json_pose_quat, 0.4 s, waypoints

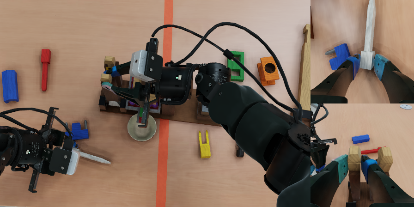R 315 97 155, 10 97 -22, 100 -10 1, 14. L 205 182 17, 12 -55 -83, -93 23 -28, 17. Camera 44 4 914, 29 1 -96, 3 -100 0
{"right": {"position": [0.315, 0.097, 0.155], "rotation": [0.414, -0.577, -0.529, -0.465], "gripper": 0.014}, "left": {"position": [0.205, 0.182, 0.017], "rotation": [0.117, 0.561, -0.775, 0.268], "gripper": 0.017}}

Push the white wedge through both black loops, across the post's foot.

{"right": {"rotation": [0.415, -0.577, -0.528, -0.465], "gripper": 0.000}, "left": {"position": [0.205, 0.182, 0.020], "rotation": [0.119, 0.561, -0.774, 0.267], "gripper": 0.013}}
